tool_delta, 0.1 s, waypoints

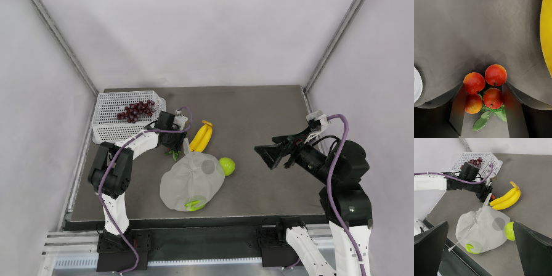R 177 560 300, -65 14 75, 72 43 55, 87. L -144 951 501, 29 86 43, 85 -2 -53, 45. Camera 969, 1 87 49, 100 -1 0

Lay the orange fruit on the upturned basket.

R500500500500500500500 L532499460502512503456
